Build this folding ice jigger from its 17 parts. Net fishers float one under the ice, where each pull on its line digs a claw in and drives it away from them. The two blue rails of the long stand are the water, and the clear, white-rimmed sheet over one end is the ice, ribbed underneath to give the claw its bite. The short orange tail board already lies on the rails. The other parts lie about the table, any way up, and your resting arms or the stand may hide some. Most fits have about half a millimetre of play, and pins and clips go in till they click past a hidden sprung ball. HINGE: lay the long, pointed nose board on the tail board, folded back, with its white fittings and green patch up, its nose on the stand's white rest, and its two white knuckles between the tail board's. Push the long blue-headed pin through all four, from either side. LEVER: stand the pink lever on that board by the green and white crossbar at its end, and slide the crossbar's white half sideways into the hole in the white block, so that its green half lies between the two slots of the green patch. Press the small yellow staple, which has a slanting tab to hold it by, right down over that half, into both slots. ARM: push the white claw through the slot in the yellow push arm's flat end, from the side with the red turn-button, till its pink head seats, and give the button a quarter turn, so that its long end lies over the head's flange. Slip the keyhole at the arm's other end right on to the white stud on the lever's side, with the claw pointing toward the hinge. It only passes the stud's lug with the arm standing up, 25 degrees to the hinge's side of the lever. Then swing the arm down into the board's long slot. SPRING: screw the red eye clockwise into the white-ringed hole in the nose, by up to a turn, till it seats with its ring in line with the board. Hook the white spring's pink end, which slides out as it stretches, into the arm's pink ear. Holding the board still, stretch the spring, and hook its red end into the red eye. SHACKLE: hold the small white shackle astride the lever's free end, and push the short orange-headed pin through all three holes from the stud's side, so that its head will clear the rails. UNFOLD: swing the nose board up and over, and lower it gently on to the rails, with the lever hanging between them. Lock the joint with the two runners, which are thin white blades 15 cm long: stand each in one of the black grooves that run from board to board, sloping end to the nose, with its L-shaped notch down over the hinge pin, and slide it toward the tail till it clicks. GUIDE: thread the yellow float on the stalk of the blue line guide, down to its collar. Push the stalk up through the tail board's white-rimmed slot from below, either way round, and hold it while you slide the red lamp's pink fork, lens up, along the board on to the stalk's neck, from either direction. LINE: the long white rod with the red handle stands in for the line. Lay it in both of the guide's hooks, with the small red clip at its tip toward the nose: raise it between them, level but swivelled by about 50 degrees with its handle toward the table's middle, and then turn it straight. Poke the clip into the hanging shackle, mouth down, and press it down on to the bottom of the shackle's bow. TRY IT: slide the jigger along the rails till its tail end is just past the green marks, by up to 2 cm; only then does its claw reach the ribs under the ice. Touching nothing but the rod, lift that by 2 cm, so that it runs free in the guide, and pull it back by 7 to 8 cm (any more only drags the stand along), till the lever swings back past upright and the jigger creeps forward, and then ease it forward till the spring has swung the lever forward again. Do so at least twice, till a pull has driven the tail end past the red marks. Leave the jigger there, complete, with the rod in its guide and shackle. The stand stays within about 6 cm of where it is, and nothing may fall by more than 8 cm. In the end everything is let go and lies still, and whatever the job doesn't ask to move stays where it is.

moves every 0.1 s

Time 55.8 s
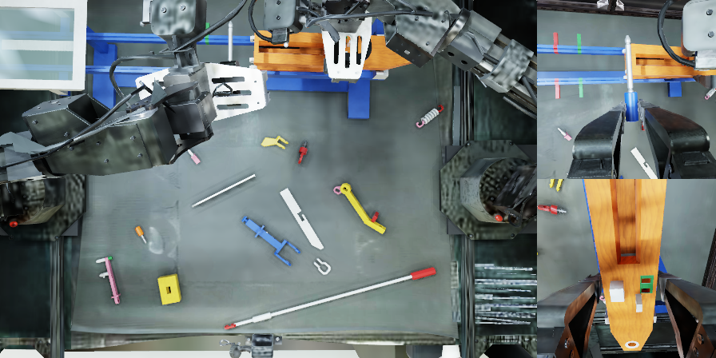C588 R529664307500600500506500600051 L488640292523582553597474498011

R498499500
R497500501
R497500502
R497501502
R496500502
R497500501
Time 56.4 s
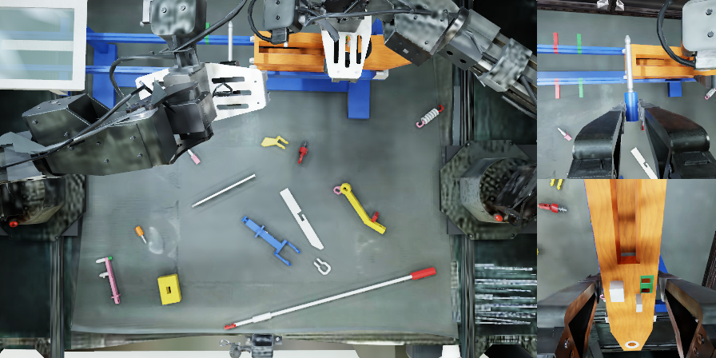C588 R529664307500600500506500600051 L488640292523582553597474498011

hold
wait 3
R500498501
R500496500
R500495499
R500494500
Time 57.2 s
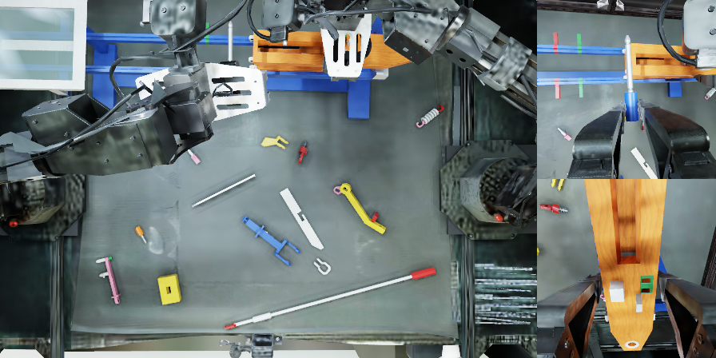C588 R529663307500600500506501600051 L488640291523582553597474498011

R500496499500499501490
R498498498499498502490
R499499498
hold
hold
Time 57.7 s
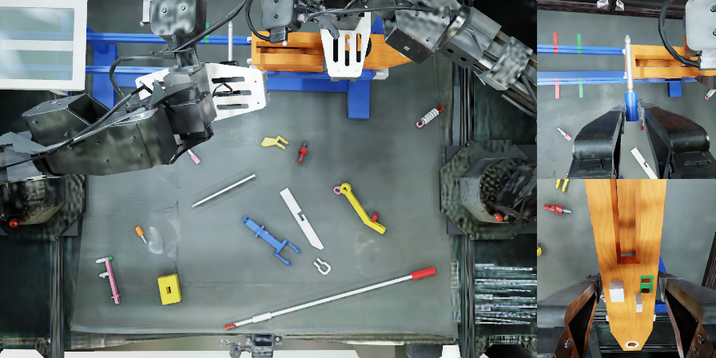C588 R528663306498600499504502600051 L488640291523582553597474498011

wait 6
R502499499501501498490
R503498500502501495490
R502498499501501495490
R498499499
R496501498
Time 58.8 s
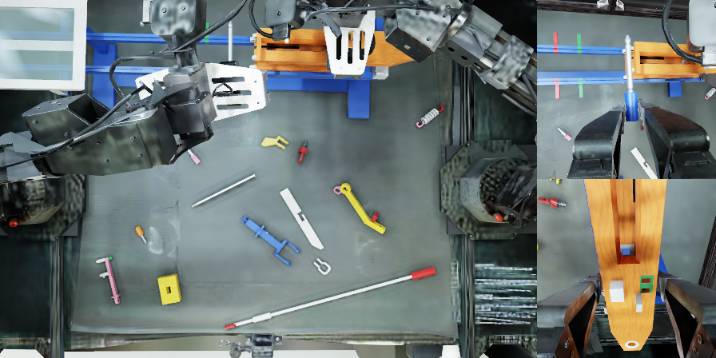C588 R530662307502600500506500600051 L488640291523582553597474498011

R495501498
R495501498
R495501498
R496501499
R498501499
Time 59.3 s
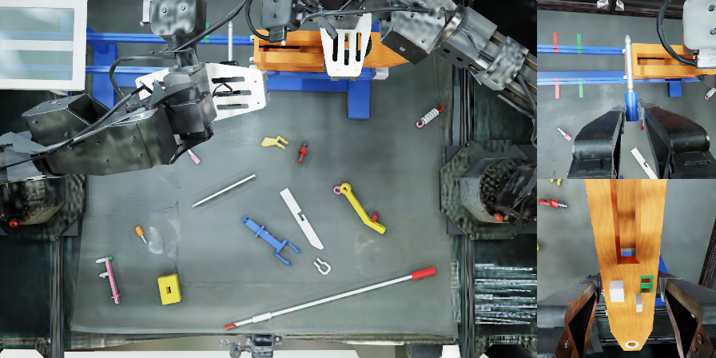C588 R529662307503600500506500600051 L488640291523582553597474498011

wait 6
R500502499
R499503499501500499490
R500505499
R500508498
R501509499
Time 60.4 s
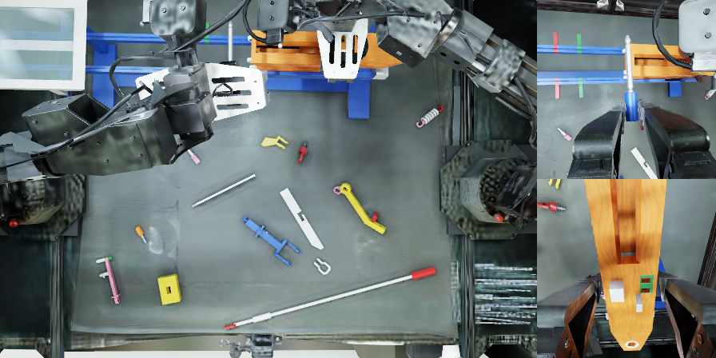C588 R528663307502600501506498600051 L488640291523582553597474498011

R503511499
R503511499
R503511499
R503511498
R504511498
